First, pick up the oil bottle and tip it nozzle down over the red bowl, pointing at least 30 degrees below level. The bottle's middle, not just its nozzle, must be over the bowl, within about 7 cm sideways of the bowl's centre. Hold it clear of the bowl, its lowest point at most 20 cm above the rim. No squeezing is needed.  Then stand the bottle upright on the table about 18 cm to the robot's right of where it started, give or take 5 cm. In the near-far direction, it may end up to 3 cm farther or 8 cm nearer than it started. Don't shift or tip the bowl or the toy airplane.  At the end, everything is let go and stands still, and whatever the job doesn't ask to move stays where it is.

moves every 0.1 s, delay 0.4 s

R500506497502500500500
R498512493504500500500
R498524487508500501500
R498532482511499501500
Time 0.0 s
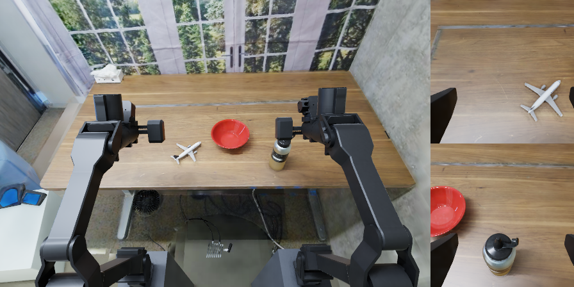C553 R560631370499562579600497504086 L441632365499562578600502500087

R498542480514499501500
R496547479516499501500
R496552482516499501500
R496551485517499501500
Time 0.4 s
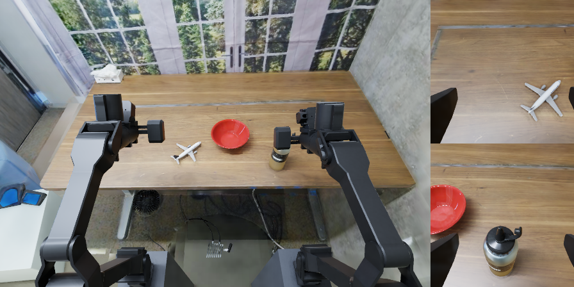C553 R559640365498554584600497504086 L441632365499562578600502500086

R497547493515499501500
R497543500513499501500
R498528505510499501500
R499518506507500500500
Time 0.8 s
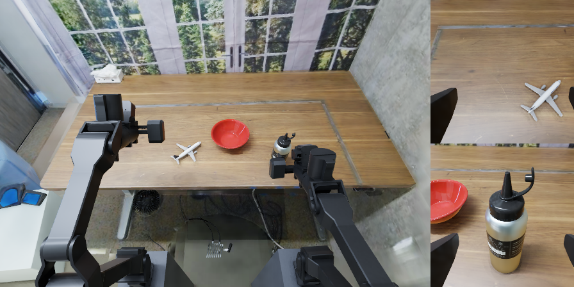C553 R558660357496534594600497505086 L441632365499562578600502500086

R499507504504500500500
R499502501
hold
hold
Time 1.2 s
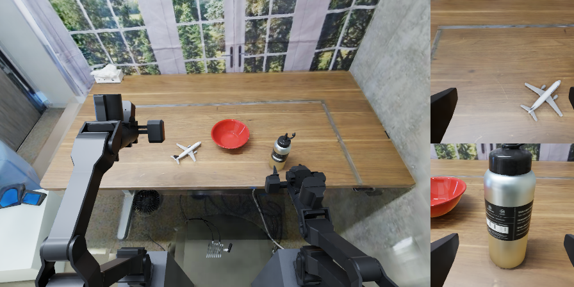C553 R557673358496520598600497505086 L441632365499562578600502500086

hold
R500500508
R499502515
R498502525
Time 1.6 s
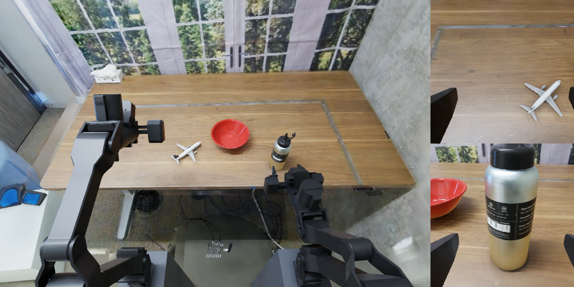C553 R557673358495519598600497505086 L441632365499562578600502500086

R498504531
R498504533
R498504532
R498504524
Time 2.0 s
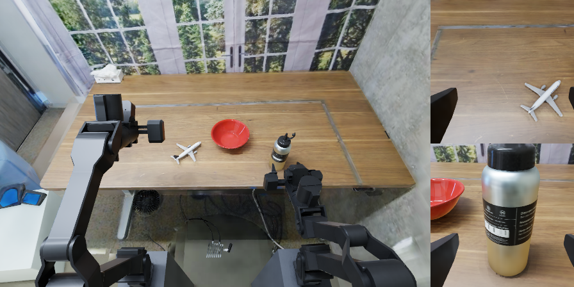C553 R557674364496519598600497505086 L441632365499562579600502500086

R499503519
R499502511
R499500506
hold
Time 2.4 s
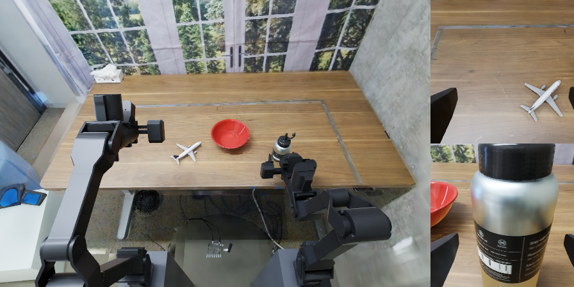C553 R556676376496519598600497505086 L441632365499562579600502500086

hold
hold
hold
R500499501500500500460
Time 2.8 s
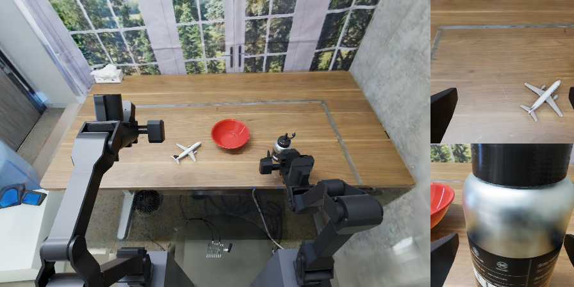C553 R556677379496519598600497505086 L441632365499562579600502500086

R500499500500500500460
R500500500500500500472
R500500500500500500493
R500499500500500500495
R500500500500500500494
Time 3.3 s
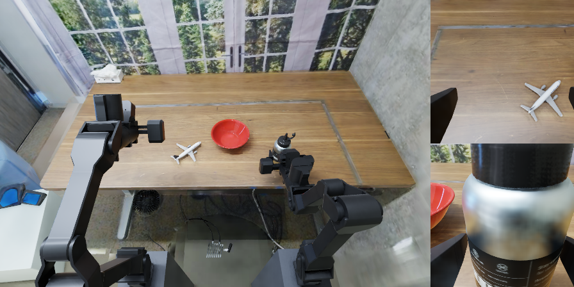C553 R556677379496519598600497505052 L441632365499562579600502500086

R500500500500500500494
R500494500500500500504
R500487500
R500477500
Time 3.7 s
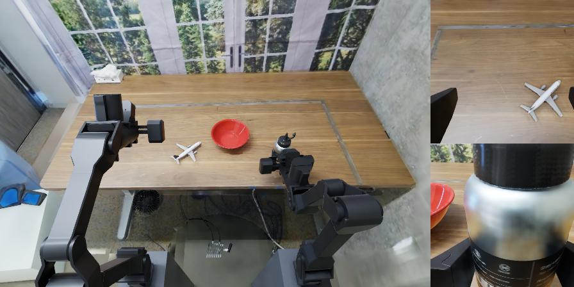C553 R556677379496519598600497505050 L441632365499562579600502500086

R500470500
R500466500
R500466500
R500473499
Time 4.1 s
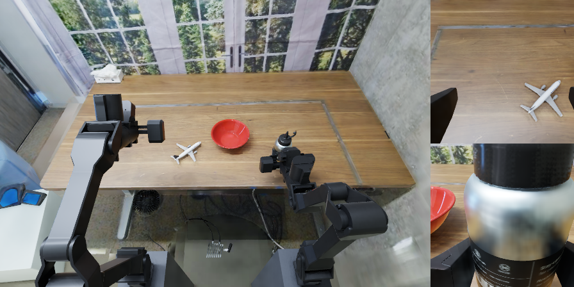C553 R556672379496519598600497505050 L441632365499562579600502500086

R500481499
R500492500
R500496500
hold
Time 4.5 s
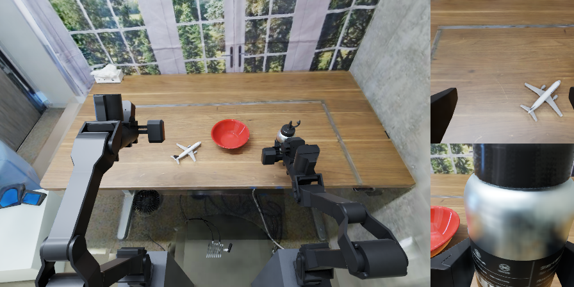C553 R556660379496519598600497505050 L441632365499562579600502500086

hold
hold
hold
R496497503501499497500
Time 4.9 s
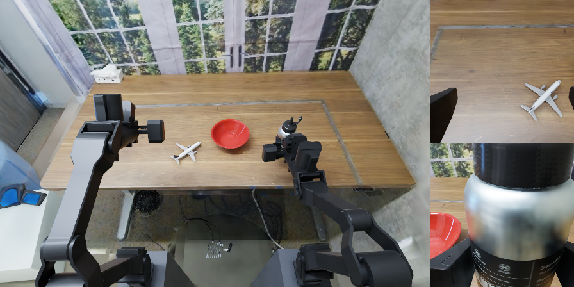C553 R556658379496519598600497505050 L441632365499562579600502500086

R493494506501497494500
R485489513502494488500
R478486519504493484500
R469485525506490478500
R465485529507489474500
R460486532509488470500
R459489534510487468500
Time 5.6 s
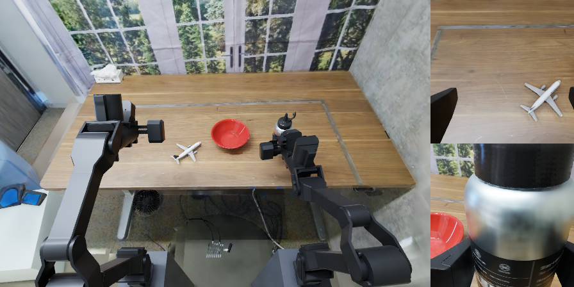C553 R549654383491518598598483512050 L441632365499562579600502500086

R458491535512487464500
R459493535513487462500
R461495531514488461500
R464497529515489460500
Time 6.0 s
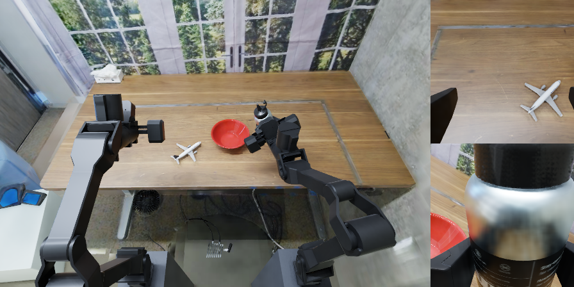C553 R533650396480513597580445524050 L441632365499562579600502500086

R471498523516491460500
R477498519516492460500
R487499511515494461500
R494499505514495461500
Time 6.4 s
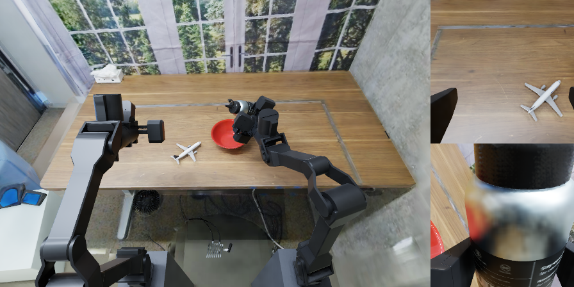C553 R518650408468510594534409521050 L441632365499562579600502500086

R498501501513496463500
R498500501513496465500
R500500501511497469500
R500500500510497472500
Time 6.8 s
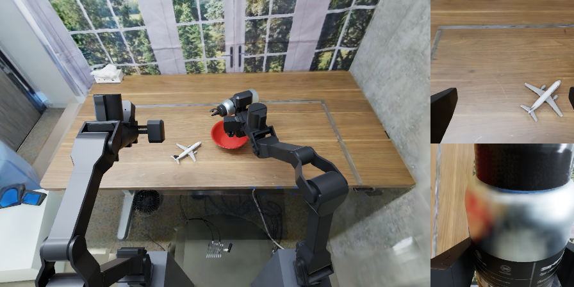C553 R511651413463511592479402503050 L441632365499562579600502500086

R500499500509498477500
R500500500508498481500
R500500500505499487500
R500500500503499491500
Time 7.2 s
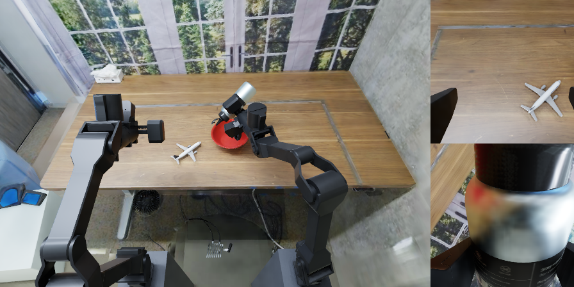C553 R512652413463513592439422487050 L441632365499562579600502500086

R500500500501499496500
hold
hold
R500498501
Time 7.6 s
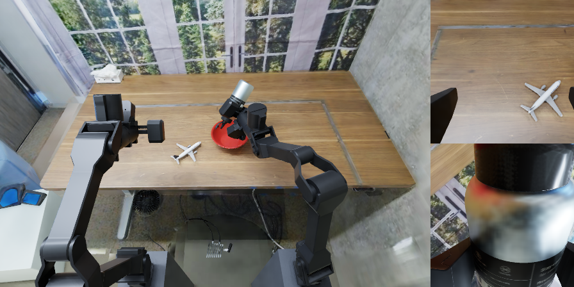C553 R512653413463514592425437480050 L441632365499562579600502500086

hold
hold
hold
hold
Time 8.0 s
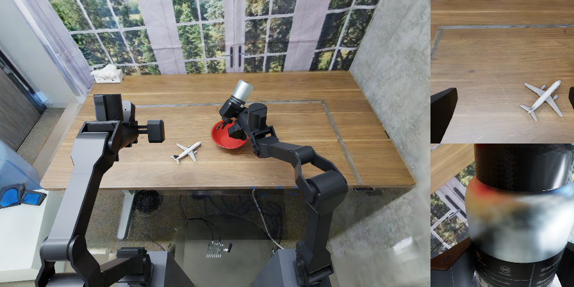C553 R512652413463514592424438479050 L441632365499562579600502500086

R500500500499501503500
R499500500498501505500
R500500499496501511500
R500500500495501515500
R501500500492502521500
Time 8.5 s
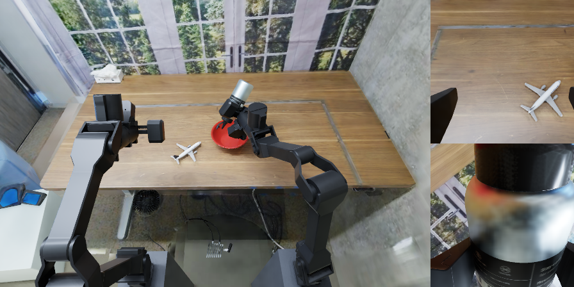C553 R512652413463514592425437479050 L441632365499562579600502500086

R501499500491503525500
R503499498489504530500
R508500496488505533500
R517501493488507535500
